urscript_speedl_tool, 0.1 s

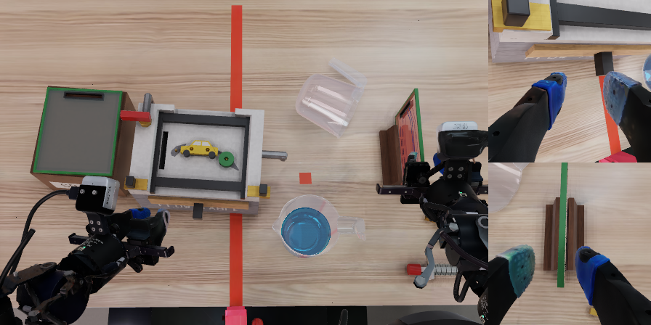R 255 751 238, 1 70 71, 100 -1 0, 28. L -124 770 160, 46 65 60, 87 -46 -18, 27. Camera 896, 0 96 29, 100 0 0

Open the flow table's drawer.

speedl(in_tool([0.000, 0.000, 0.000, 0.00, 0.00, 0.00]), a=5) # right
rq_move(180) # right
speedl(in_tool([-0.057, 0.024, 0.035, -0.06, -0.03, -0.25]), a=5) # left
rq_move(174) # left
